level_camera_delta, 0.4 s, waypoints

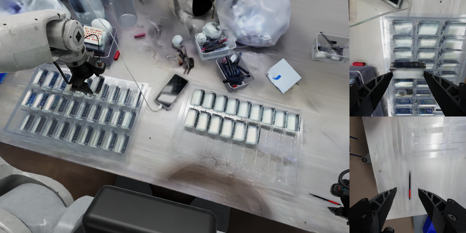R 518 741 6, 0 100 -1, 36 1 93, 50. L -299 676 404, 0 100 0, -20 -1 -98, 68. Camera 815, 0 93 37, 100 0 0

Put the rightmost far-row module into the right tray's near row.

R421443526501499499521 L556446447500501500488
